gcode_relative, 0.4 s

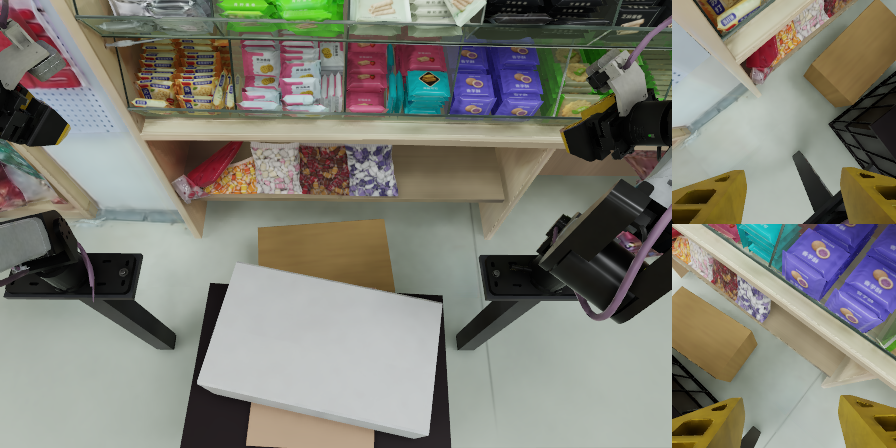R 166 -402 720, 56 41 -72, 63 -77 5, 48. L 164 379 718, 32 -33 -89, -63 -78 7, 49. Camera -276 -25 1260, 45 -2 -89, 0 -100 2

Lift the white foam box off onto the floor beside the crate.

T1 G91 G1 X-13.0 Y29.0 Z-17.2 A-0.9 B3.2 C10.2 S38.6
T2 G91 G1 X-12.8 Y-32.7 Z-18.7 A-0.7 B0.5 C-10.1 S38.6
